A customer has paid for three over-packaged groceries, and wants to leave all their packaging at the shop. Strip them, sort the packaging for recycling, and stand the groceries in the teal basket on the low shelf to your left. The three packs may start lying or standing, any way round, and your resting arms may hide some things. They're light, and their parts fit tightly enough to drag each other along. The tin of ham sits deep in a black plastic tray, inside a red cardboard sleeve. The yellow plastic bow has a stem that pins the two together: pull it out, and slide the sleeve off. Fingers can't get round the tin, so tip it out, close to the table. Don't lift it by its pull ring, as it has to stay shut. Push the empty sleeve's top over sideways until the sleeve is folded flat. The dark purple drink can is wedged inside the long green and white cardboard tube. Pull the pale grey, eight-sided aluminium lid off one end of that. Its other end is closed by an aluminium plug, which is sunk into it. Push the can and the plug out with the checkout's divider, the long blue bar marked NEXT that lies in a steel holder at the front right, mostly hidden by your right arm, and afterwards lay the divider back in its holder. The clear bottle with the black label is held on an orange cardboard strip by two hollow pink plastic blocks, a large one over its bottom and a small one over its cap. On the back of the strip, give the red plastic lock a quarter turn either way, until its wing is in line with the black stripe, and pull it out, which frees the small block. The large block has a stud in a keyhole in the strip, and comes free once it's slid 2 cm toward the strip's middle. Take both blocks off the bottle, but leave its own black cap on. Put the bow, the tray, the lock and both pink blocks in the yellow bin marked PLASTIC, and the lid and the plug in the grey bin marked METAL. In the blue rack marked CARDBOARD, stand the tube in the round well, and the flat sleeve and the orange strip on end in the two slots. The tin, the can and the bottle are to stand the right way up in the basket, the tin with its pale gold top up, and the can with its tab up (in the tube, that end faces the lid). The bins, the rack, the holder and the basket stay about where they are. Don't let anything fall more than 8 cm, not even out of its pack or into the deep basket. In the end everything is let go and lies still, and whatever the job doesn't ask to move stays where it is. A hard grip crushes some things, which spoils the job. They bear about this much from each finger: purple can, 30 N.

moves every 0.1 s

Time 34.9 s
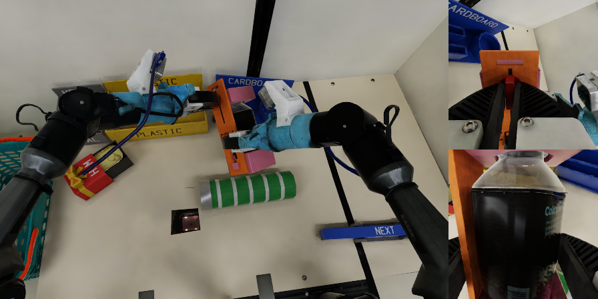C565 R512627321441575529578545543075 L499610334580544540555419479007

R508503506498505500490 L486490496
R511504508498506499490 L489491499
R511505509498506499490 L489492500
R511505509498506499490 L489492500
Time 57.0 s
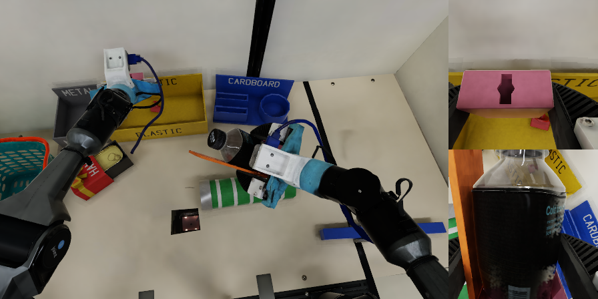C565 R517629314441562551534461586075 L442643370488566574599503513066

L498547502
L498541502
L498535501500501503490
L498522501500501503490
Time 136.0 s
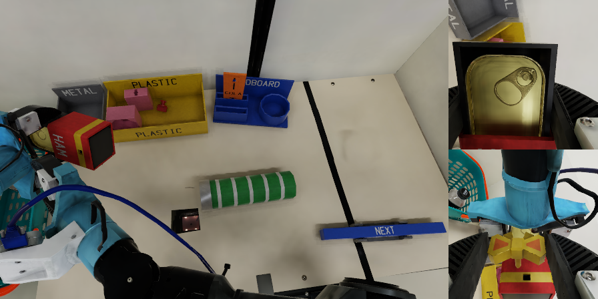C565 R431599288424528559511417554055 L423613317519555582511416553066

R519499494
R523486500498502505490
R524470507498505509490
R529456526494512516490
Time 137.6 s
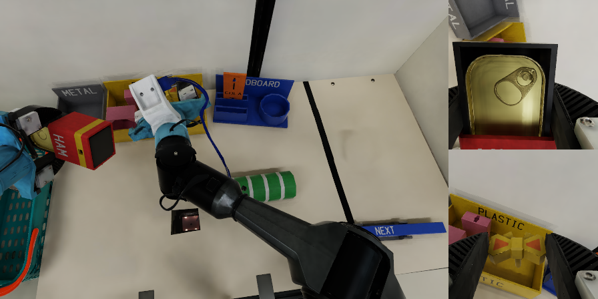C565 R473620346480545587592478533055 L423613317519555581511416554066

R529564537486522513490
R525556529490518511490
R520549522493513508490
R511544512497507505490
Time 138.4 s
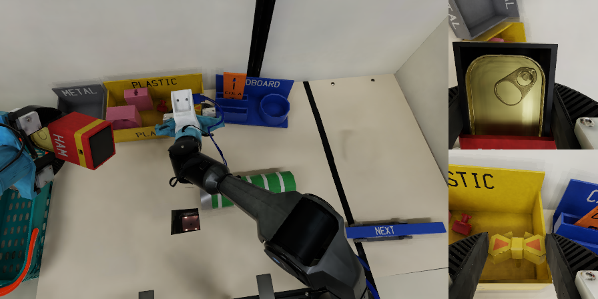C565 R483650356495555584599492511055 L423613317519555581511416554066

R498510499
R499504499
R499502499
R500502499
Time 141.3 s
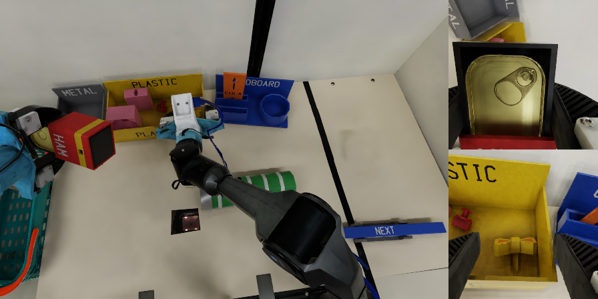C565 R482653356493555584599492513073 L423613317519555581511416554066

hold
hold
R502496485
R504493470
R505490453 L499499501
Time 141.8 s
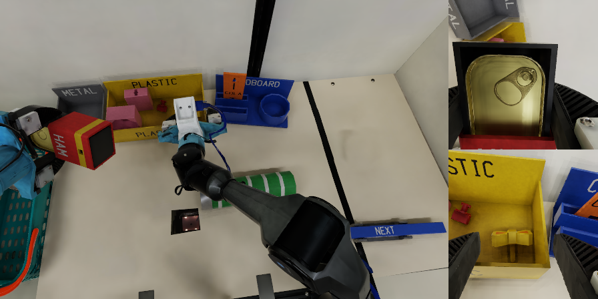C565 R484652351493555583599493513073 L423613317519555581511416554066

R502487442500500501500 L499497502501499500490
R484490435492495508500 L495486511508494500490
R468493433485490515500 L492476519514489500490
R451495432479486522505 L487468521518484501490
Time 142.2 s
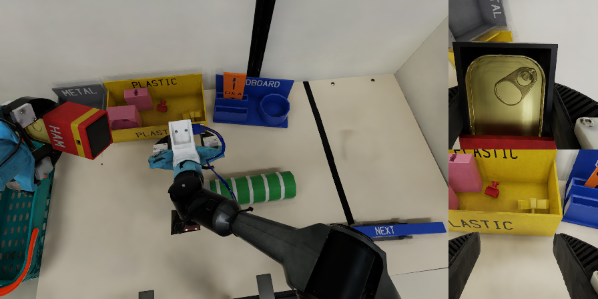C565 R478648331482561577598505519074 L421608321512547587508412546066

R441497431476483525505 L483467518518483500490
R440499431475484527506 L487471512516485499490
R443499431474485527500 L491474507514487499490
R449496436476489528506 L478465502518482501490
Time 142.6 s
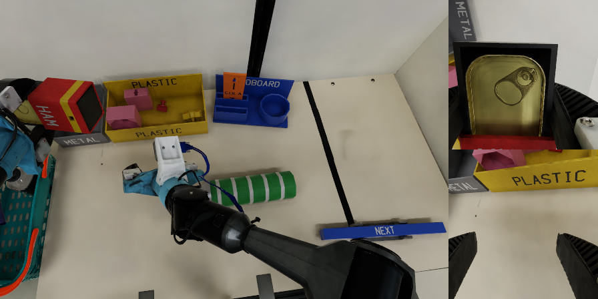C565 R460646310452569554588540527081 L417600327497531595500405531066

R453492441477492529500 L462455499522475503490
R454477453481495535506 L459455494522474505490
R453462464485498540500 L464460488519475504490
R466458481487505538505 L476475485514480503490
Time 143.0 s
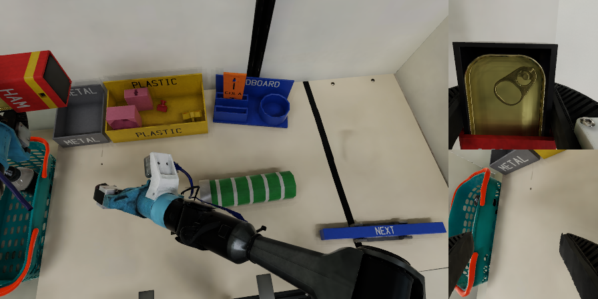C565 R446640295426556538565574518087 L405589327470510595495401509066

R480458494488511534500 L487486484511484502490
R494451511491517533500 L496498485507487502490
R501443523494520534500 L502506485505489502490
R508434530499523534500 L513516488501493502490
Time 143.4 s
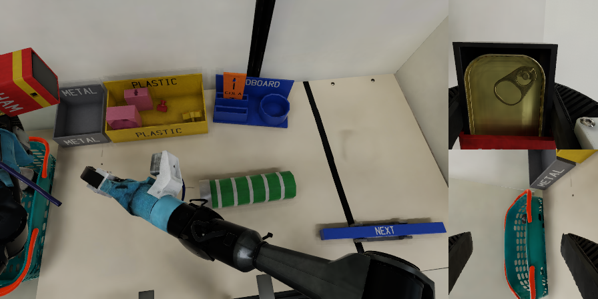C565 R443625299418530548534594499089 L404589322455503589494400500066

R514429533501525533500 L523524490499496503490
R517437529502524527500 L533528493497500505490
R517446525502522522500 L540528494497503506490
R510460518502516515500 L536521495498504506490
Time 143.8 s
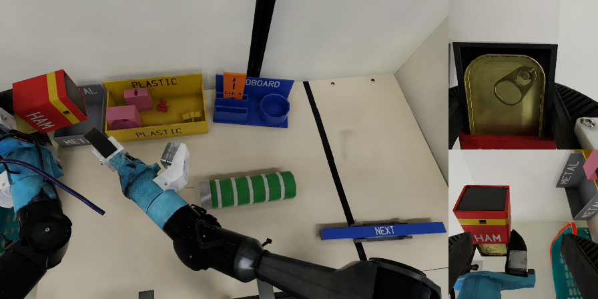C565 R447607309427507568506600495089 L413599319453506588495400504066

R504471513502511510500 L530514495499504506490
R500484507501506505500 L518505497500503505490
R498493503501503502500 L509499498501502505490
R497499501 L504497499501501505490
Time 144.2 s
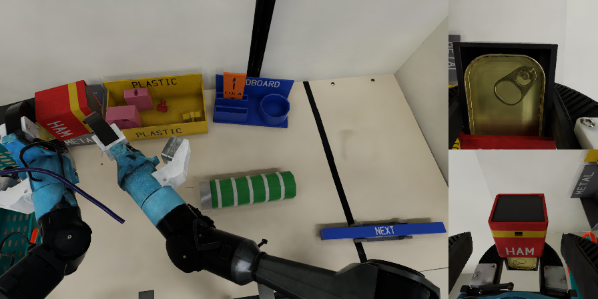C565 R449601311432502573499600496089 L418602318454507589496400506066

R497501500 L504496500501501505490
R497500500 L504497501501502505490
R497499500 L505497501501503505490
R497499500 L505496501501503505490
R497499500 L505496501501503505490
R497499500 L505496501501503505490
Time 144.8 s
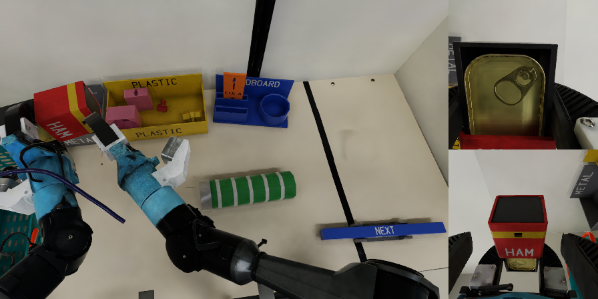C565 R448601311432502573499600496089 L418602318453507588496400506066

R497499499 L505495501501503505490
R498499499 L505495501501503505490
L505495501501503505490
L505495502501503505490
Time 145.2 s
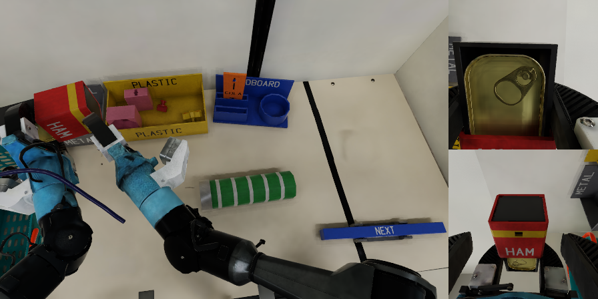C565 R448601311432502573499600496089 L418602318453507588496400506066

L505495501501503505490
L505496501501502504490
L504496501501502504490
L504496501501502504490
L504496501501502504490
L504496501501502504490
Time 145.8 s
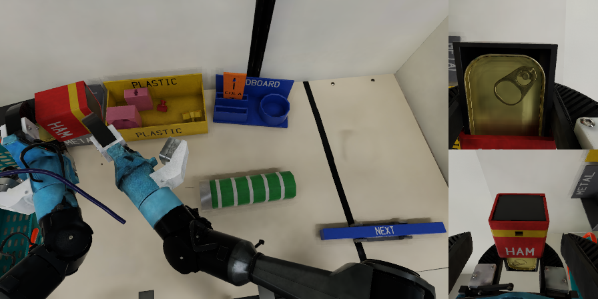C565 R448601311432502574499600497089 L418602318454507588497400506066

L504496501501502504490
L503497501501502503490
L502498500
hold
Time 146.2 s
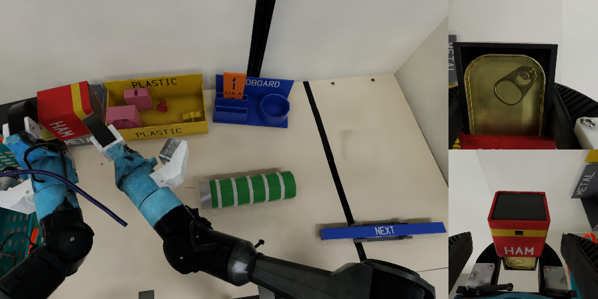C565 R448601311432502574499600497089 L419601318455505589500400505066

hold
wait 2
R492500508
R483501515
R477501520499499500500
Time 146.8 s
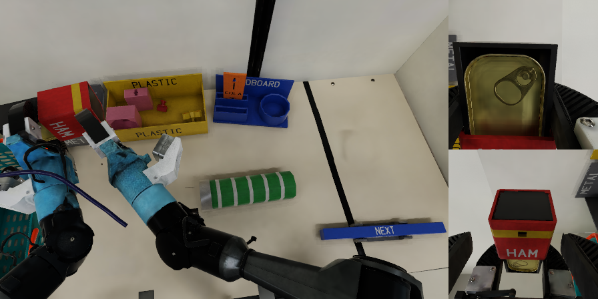C565 R444600313432500574497600497089 L419601318456505589500400505066

R478504522
R485505517
R487504514
R488503513
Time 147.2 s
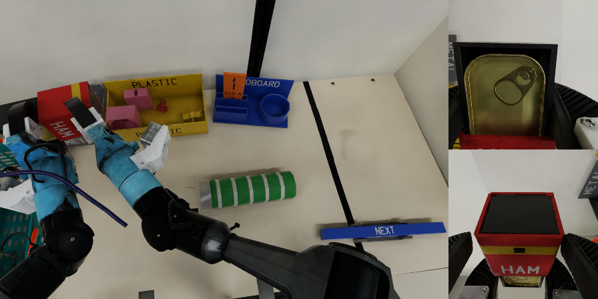C565 R438601319432501574497600496089 L419601318456505589500400505066

R488502513
R490503511
R493503509
R494503507
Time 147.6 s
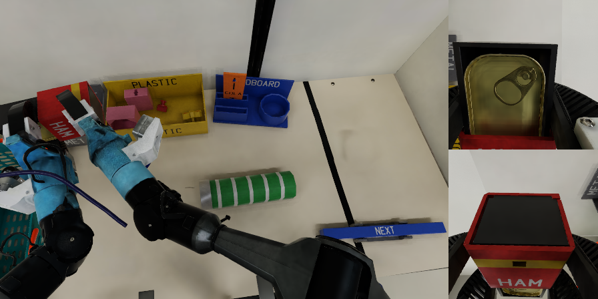C565 R435601322432500573497600497089 L419601318456504589500400505066

R495503508
R495503508499498499500
R495504508
R496504507
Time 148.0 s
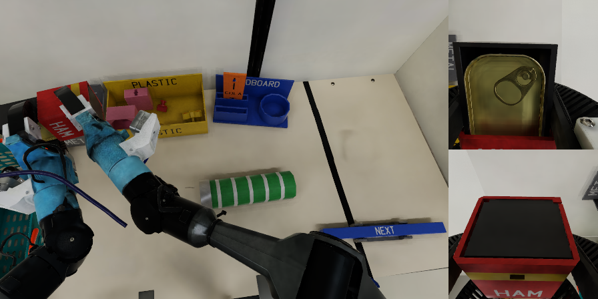C565 R433601324432501573498600497089 L419601318456504589500400505066

R497502504
R498502502
R499501501499499499460
R500501501499499499460
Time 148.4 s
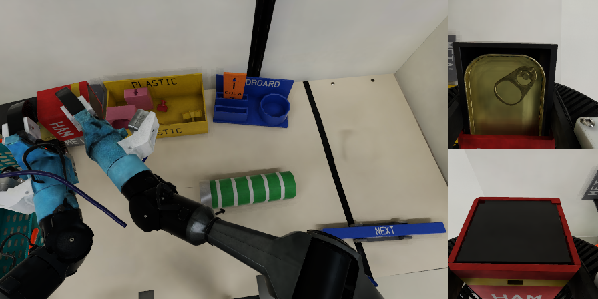C565 R433601325431501573498600496077 L419601318455504589500400505066

R500502501499499499460
R501501501499500500460
R501501501499500500460
hold
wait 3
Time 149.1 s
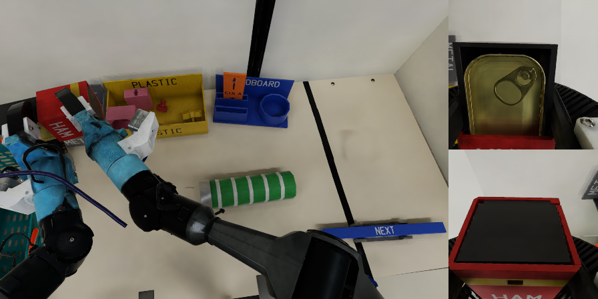C565 R432601325431501573498600496076 L419601318455504589500400505066

L500501501499500500525
L500501501499500500525
L500501501500500500520
R502495501 L501503501
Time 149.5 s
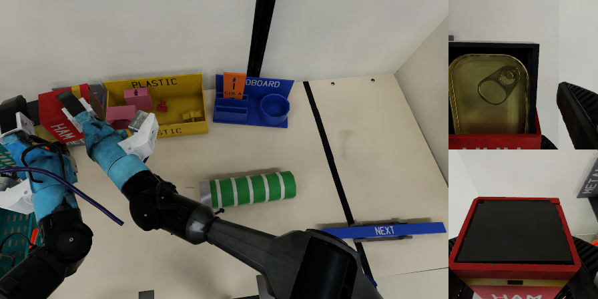C565 R432604325431504572499600494076 L419600318455503589500400504090

R502493501 L501504501
R502494501 L501504501
R502494501 L501504501
R498491511 L501505501498500500500
R494488521 L501507501
R489488531 L502507501
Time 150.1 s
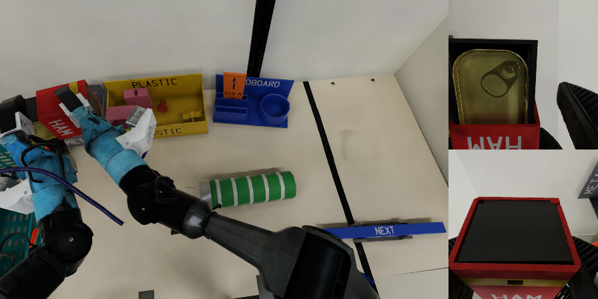C565 R430603328430504572500600494076 L419600318455503589500400503090

R487489537 L502507501
R492490536 L503507502497502500500
R497491532501502501490 L504508504496503500500
R517489537499504500490 L509510510493508499500
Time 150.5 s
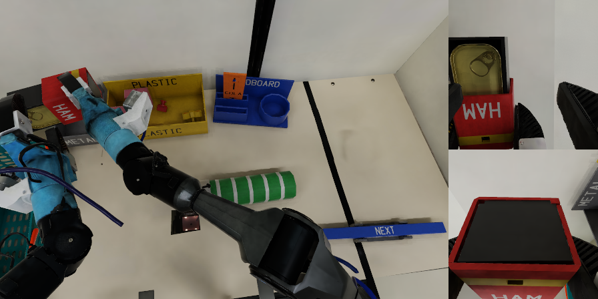C565 R427609338431508572504600492076 L419598318455501590500400502090

R535484543499505499490 L515513515490514499500
R555485549497506497490 L520515517488517499500
R568487552496506496490 L523517516487519499500
R574493540492501495490 L528521514485522500500
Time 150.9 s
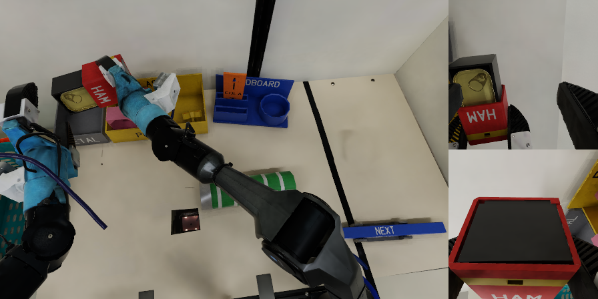C565 R443616355435522573514598483076 L425598323472510595499400510090

R574499527488496494490 L532525512483524500500
R570499510486493496490 L539528506482527499500
R565496499488491499490 L543530501482529498500
R560488491489492504490 L548528493482530496500
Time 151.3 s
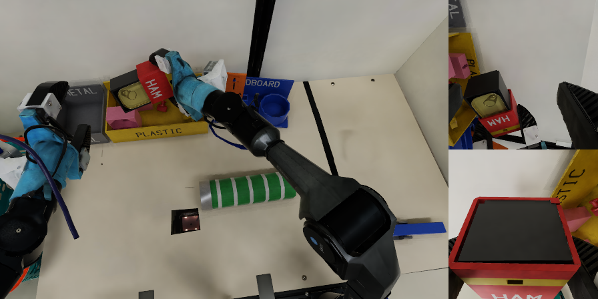C565 R469623361434540564524591468076 L435603325499524597503403524090

R557483488490494506490 L550525487483530494500
R552478481491494508490 L554516478484531492500
R547475475492493510490 L555510472485531489500
R538470463493490514490 L556499466487532486500
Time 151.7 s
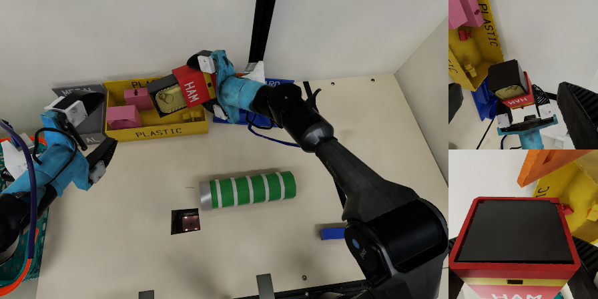C565 R489622356430544556522588458076 L450605318531536588506407536090

R531466453494487516490 L557490462490533484500
R520458441496484519490 L557478457494534482500
R512451433498482522490 L557469453496534480500
R505448433500482523490 L549468458498530482500
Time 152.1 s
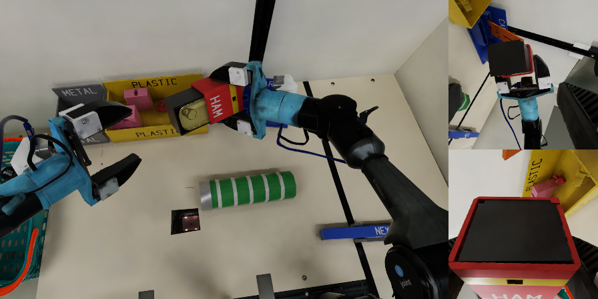C565 R499614340417536543515588455076 L466597306564533569503408540090

R501447436502482523490 L541470465499525484500
R499453449503486520490 L530479476500517488500
R498459459502489517490 L522486485499512491500
R497469474501493513490 L514493492499508493500
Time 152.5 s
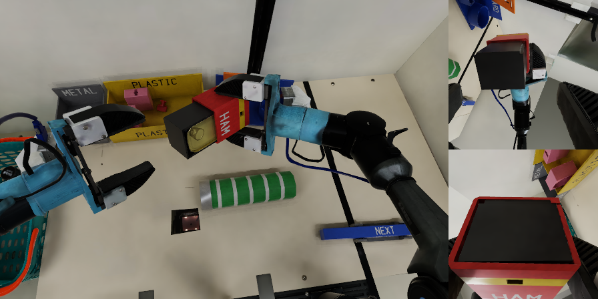C565 R501605326408522533507591458076 L473590300576525559501408538090

R497476484501495509490 L510497495498506495500
R496480490500497508490 L509501496498505495500
R496481492500497507490 L507502497497504496500
R496481491500497507490 L507503497497504496500
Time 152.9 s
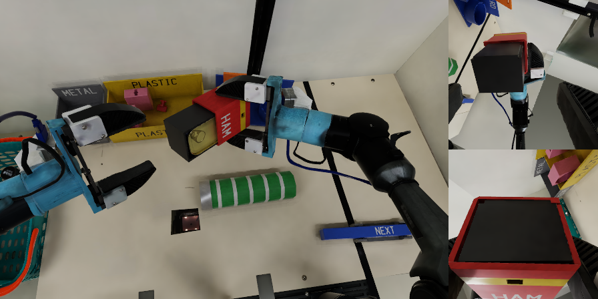C565 R501604325408521532506591459076 L474589300577524559501407537090

R496481492500497507490 L507503497497504496500
R496481492500497507490 L507503497497504496500
R496481491500497507490 L507503497497504496500
R495481491500497507490 L507503497497504496500
R495481491500497507490 L507503497497504496500
R495481491500497507490 L506503498497503496500
R495481491500497507490 L504502498498502497500
